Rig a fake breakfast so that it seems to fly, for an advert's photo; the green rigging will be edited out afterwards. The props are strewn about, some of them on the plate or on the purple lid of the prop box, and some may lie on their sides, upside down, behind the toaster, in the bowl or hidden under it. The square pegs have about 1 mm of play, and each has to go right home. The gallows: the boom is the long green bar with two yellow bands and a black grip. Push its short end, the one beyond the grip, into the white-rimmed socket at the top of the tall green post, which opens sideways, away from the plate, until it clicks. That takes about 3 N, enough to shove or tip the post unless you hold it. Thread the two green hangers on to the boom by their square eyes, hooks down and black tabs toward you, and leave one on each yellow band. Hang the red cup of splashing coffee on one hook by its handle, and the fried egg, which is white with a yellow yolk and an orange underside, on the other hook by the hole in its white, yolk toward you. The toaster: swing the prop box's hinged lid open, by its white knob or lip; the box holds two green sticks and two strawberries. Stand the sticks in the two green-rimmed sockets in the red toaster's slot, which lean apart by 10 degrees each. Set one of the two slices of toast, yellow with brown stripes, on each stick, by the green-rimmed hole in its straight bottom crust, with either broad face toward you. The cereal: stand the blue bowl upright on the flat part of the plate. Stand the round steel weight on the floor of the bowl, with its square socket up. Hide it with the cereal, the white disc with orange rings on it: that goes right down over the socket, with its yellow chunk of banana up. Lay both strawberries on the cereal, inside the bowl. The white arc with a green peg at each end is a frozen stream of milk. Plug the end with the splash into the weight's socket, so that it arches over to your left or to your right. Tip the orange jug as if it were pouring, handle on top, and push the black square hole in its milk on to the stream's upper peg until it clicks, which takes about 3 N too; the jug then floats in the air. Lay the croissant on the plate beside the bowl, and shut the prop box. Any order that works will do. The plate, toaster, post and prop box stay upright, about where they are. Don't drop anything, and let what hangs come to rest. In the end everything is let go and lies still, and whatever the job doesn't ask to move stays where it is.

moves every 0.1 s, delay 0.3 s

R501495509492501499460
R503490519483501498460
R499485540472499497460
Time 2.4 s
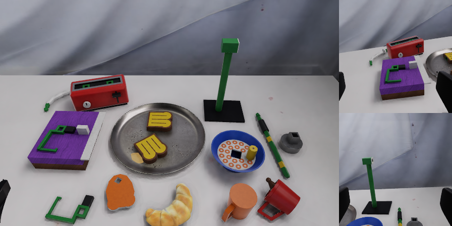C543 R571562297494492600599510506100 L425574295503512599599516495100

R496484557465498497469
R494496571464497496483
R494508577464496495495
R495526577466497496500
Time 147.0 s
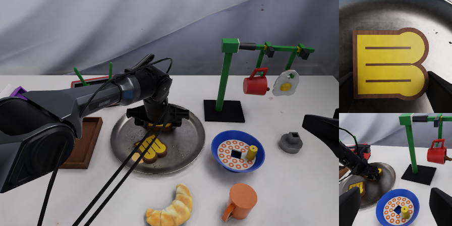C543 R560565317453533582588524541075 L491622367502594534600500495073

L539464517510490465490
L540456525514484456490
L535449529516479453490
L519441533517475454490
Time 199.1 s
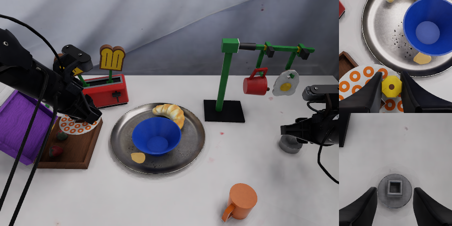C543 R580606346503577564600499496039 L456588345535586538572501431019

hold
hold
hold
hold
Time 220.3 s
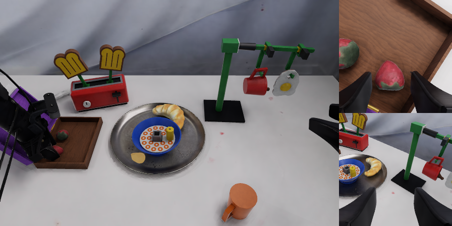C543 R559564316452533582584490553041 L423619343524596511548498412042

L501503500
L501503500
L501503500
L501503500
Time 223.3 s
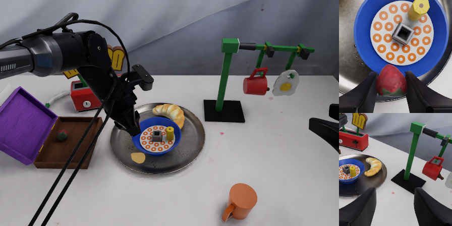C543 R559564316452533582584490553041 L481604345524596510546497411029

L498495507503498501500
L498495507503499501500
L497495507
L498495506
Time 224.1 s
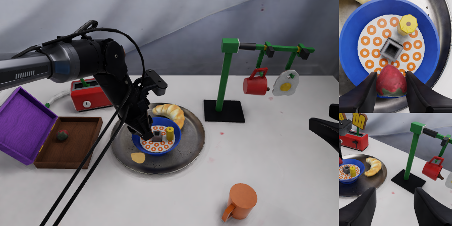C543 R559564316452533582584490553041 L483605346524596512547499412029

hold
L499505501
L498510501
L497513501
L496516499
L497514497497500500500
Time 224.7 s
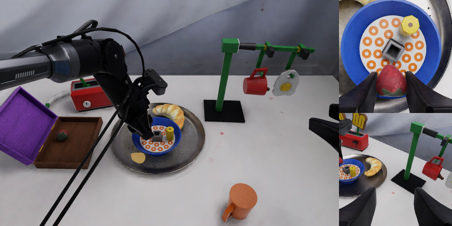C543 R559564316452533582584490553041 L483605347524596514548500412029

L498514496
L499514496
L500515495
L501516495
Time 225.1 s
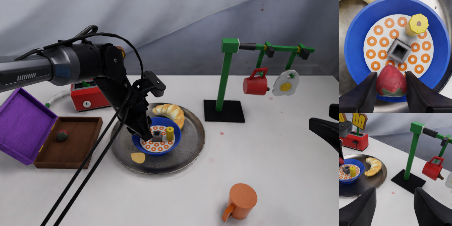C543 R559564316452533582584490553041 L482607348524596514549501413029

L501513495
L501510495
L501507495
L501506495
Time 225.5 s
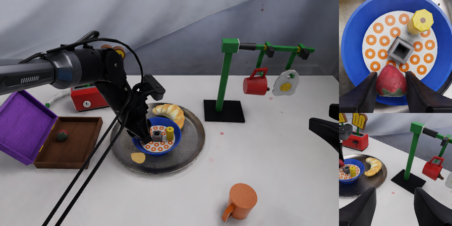C543 R559564316452533582584490553041 L482610348524596514549501413029

L501507495
L501506495
L500506496
L500504497
L500502499
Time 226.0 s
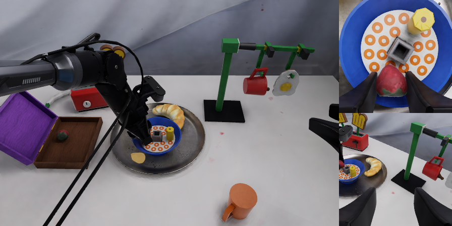C543 R559564316452533582584490553041 L482611347524596513548500413029

hold
hold
hold
hold
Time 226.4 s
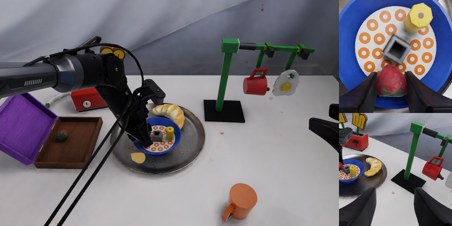C543 R559564316452533582584490553041 L482612347524596512548499412029

L500499500501500500519
L500499500500500500519
L497487499500500500511
L494474497
L490468497500497500500
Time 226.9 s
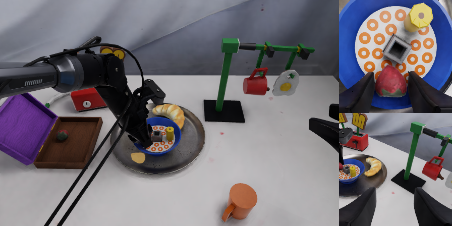C543 R559564316452533582584490553041 L482612347524596512548499412041

L488465498500495501500
L482474501498487502500
L477482504497481503500
L466489509495468503500
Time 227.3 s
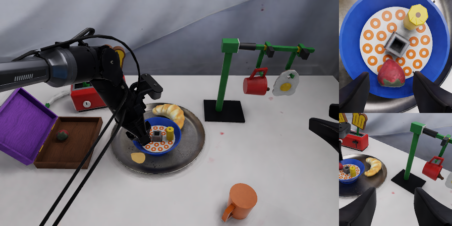C543 R559564316452533582584490553041 L481607346524596512549498413047

L459492512494458504500
L454492514494452504500
L452493514495450505500
L451495512497450505500
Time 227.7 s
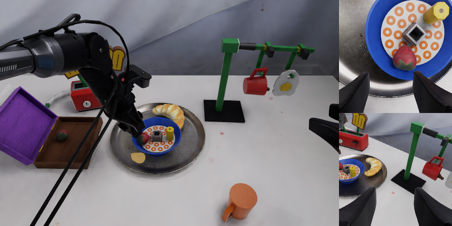C543 R559564316452533582584490553041 L472603349518597513574495433047

L450498511498449505500
L450502509499449504500
L449505508500449504500
L449509506501449504500
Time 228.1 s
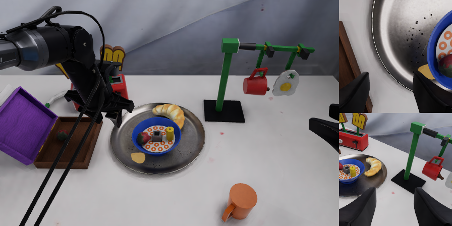C543 R559564316452533582584490553041 L459602353507599515597497477047

L449513504501449504500
L449515503503449504500
L450515503505449504500
L457513502506457504500
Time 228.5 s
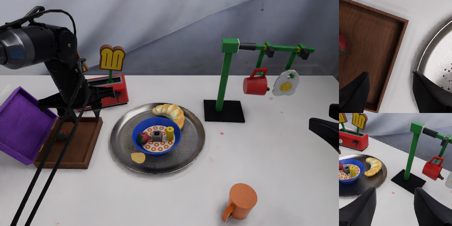C543 R559564316452533582584490553041 L443603356494599516594500534047

L464510501506464504500
L478506501504479503500
L488503501502490502500
L494501501500497502500
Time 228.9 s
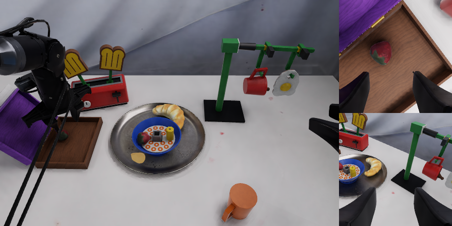C543 R559564316452533582584490553041 L427608356482597514559500581047

L496500500
L496500500
L496499500
L497498500
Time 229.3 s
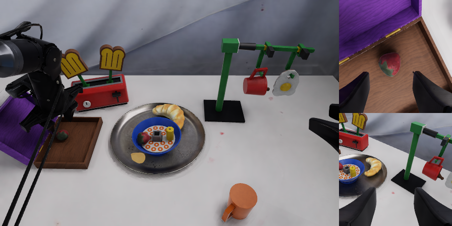C543 R559564316452533582584490553041 L425610356480597513552499586047

L498499500
hold
hold
hold
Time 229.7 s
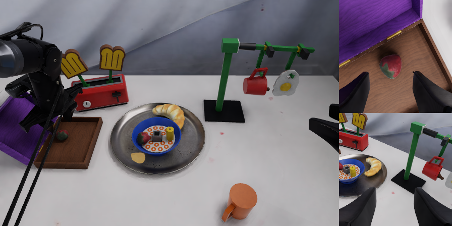C543 R559564316452533582584490553041 L424609356479597513552500585047

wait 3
L499510500
L497517501
L497521501
L496520501
L497517501
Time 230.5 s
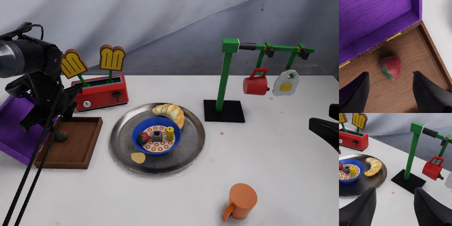C543 R559564316452533582584490553041 L424611357478597513552500586047

L497514501
L498513501
L498512501
L498512501
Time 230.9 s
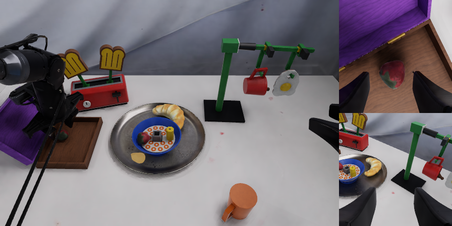C543 R559564316452533582584490553041 L423616357478597512552501586047

L498511501
L498511500
L498508500
L499505500
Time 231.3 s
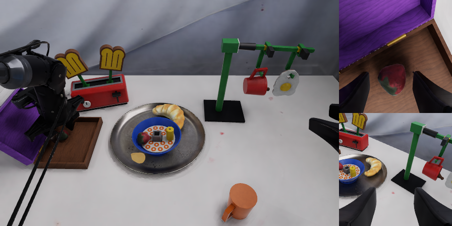C543 R559564316452533582584490553041 L423619357478597512552501586047

L499503500
L499503500
L499503500
L499503500
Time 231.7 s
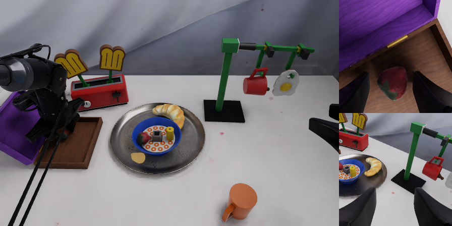C543 R559564316452533582584490553041 L423620357478597512552501586047

L500502500
hold
hold
hold
hold
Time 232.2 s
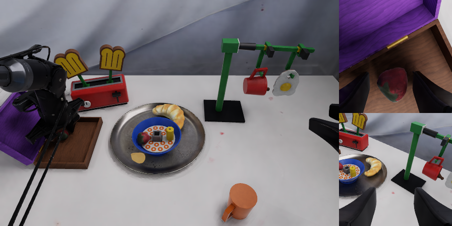C543 R559564316452533582584490553041 L423621357478597513552500586047

L500500500500500501476
L500500500500500501476
L500500499500500500488
hold
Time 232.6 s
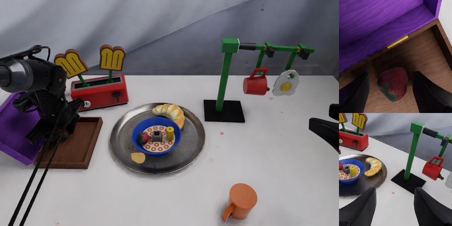C543 R559564316452533582584490553041 L422621357478597513552500586041

L503486500
L504471501501501500500
L509467503501504500506
L514467504501506499500
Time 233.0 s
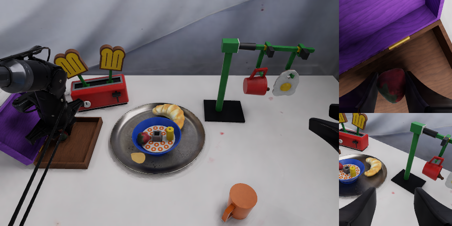C543 R559564316452533582584490553041 L422621357478597513552500586028

L537471508501517499500
L557473511501526498500
L576471511502534498500
L584469509503538498500
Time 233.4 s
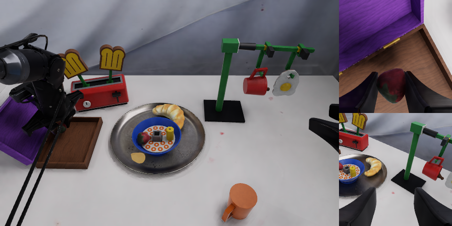C543 R559564316452533582584490553041 L424614358477596515555500583028

L587470503502539499500
L587471498502540500500
L587483490500539501500
L586496485498539502500
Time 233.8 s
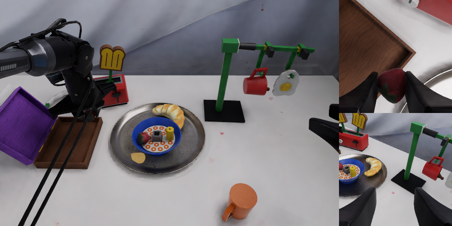C543 R559564316452533582584490553041 L451605363488596526585497552028

L572508482496532502500
L558514483495526502500
L534509488496515501500
L515503494498507501500
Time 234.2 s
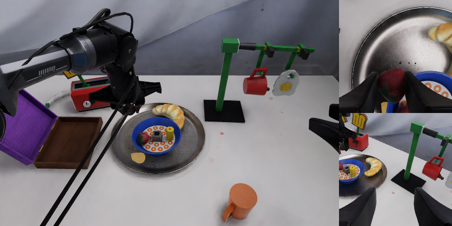C543 R559564316452533582584490553041 L479602360498596529599499511028

L505497497
L502495499
L502495499
L502495499
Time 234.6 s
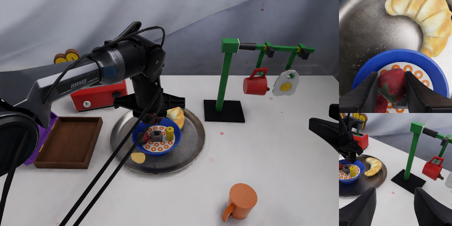C543 R559564316452533582584490553041 L487606357500596526600501498028

L501497499
L501498499
hold
hold
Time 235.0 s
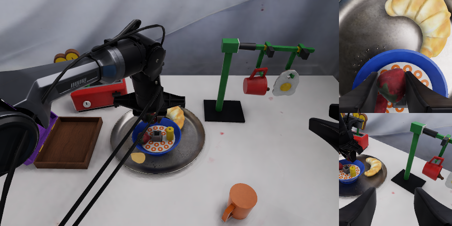C543 R559564316452533582584490553041 L487605357500596526600501498028

L500505501
L499510501
L499513501
L499515501
L500512502
L500512502
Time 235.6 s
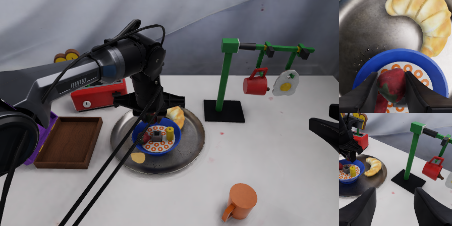C543 R559564316452533582584490553041 L486606357500597526600501498028

L500512502
L500514502
L500514501
L499511501
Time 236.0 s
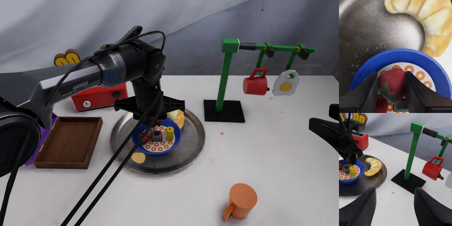C543 R559564316452533582584490553041 L487608357500597526600501498028

L500508501
L500506502
L500505502
L500505502
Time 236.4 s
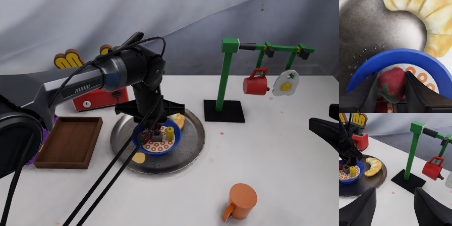C543 R559564316452533582584490553041 L487611357500597526600501497028

L500504502
L499503501
L499503500
L499502500
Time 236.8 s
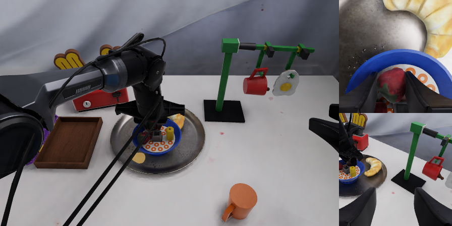C543 R559564316452533582584490553041 L487611357500597526600501497028

hold
hold
hold
L499500500499499500515
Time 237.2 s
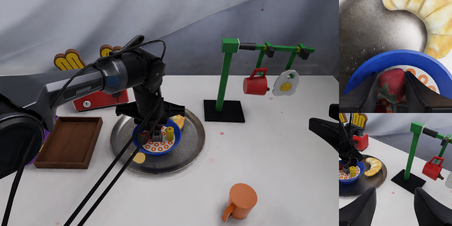C543 R559564316452533582584490553041 L487612357500597526600500497028

L500500500499500500515
L501486496500500500509
L502471493
L499465492
L495463494
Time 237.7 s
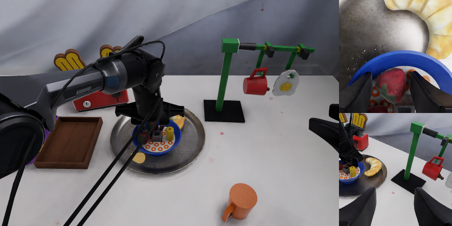C543 R559564316452533582584490553041 L486613357500597526600501498041

L486469500503499499500
L479475505504499499500
L454477513508497499500
L434476520512496499500
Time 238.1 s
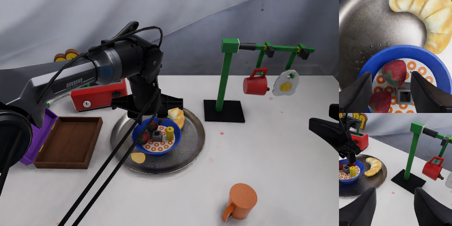C543 R559564316452533582584490553041 L485603356500596527600500499042

L421475520515495499500
L415473518517495501500
L415474511518495502500
L416475506518495504500
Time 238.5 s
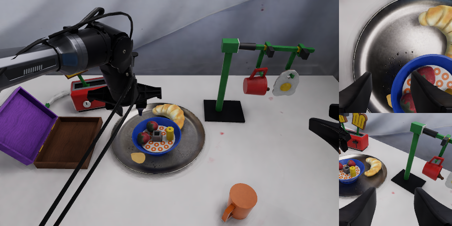C543 R559564316452533582584490553041 L470598359500595533600498504042

L416475501518494505500
L416474498519493507500
L417473493520493508500
L417472490521493509500
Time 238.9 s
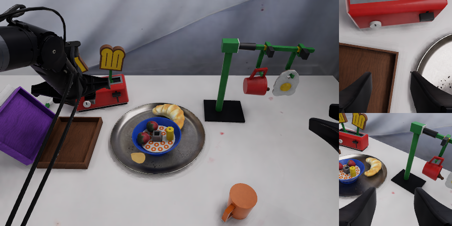C543 R559564316452533582584490553041 L437591362494586550599498515042

L420472482522493510500
L423472474522494510500
L433474460522496509500
L441476449522498509500
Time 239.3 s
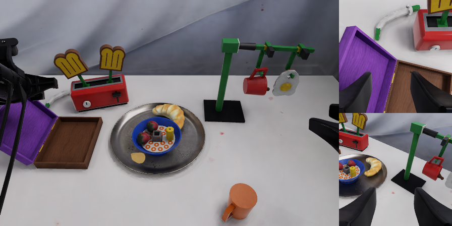C543 R559564316452533582584490553041 L407585357481573566597503525042

L462486443519502507500
L481495442516506505500
L502506454513509500500
L513513466510510499500
